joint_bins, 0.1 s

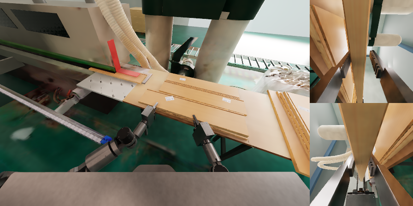R joints 86 -83 40 91 -96 -42 10, 430 -247 105, 99 14 -1, -1 -1 -100, 18. L joints -92 -111 144 -79 -94 -28 16, 530 -15 106, 88 -48 0, 0 0 100, 31. Torso joints 43. Base. Camera 84 2 629, 67 -1 -74, 0 -100 1

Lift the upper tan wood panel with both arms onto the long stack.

127 127 129 131 130 129 124 0 123 133 136 127 122 119 126 162 128 128 128 128
